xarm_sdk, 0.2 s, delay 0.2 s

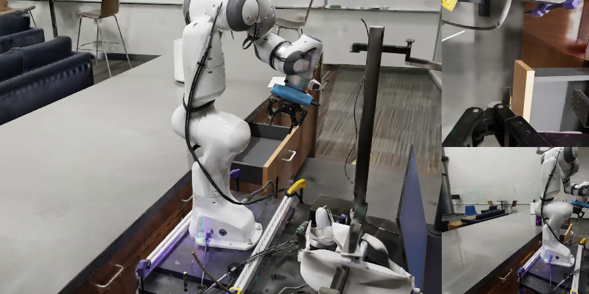R 440 -83 216, -2 27 -96, -3 96 27, 70. Camera -1197 -534 865, 85 35 -39, 39 -92 0
arm.set_servo_cartesian([440.4, -82.6, 216.0, 164.2, -0.8, -177.8])
arm.set_gripper_position(676)

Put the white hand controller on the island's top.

arm.set_servo_cartesian([289.6, -234.9, 206.8, 175.6, -3.8, -171.0])
arm.set_gripper_position(678)
